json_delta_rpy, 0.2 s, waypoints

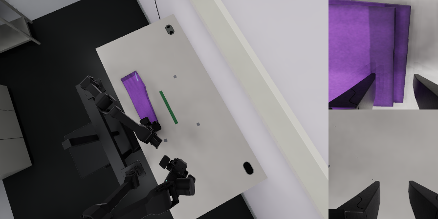R 294 -372 208, 46 2 -89, 46 -86 22, 31. L 210 -126 28, 8 3 -100, -1 -100 -3, 39. Camera 319 -130 879, 5 11 -99, 89 -46 0

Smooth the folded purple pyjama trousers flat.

{"right": {"position": {"x": 0.1, "y": -0.4, "z": 0.6}, "rotation": {"roll": 0.0, "pitch": 0.0, "yaw": -0.3}, "grip": 0.40}, "left": {"position": {"x": 0.1, "y": 1.0, "z": -9.4}, "rotation": {"roll": 0.1, "pitch": 0.2, "yaw": -0.2}, "grip": 0.49}}
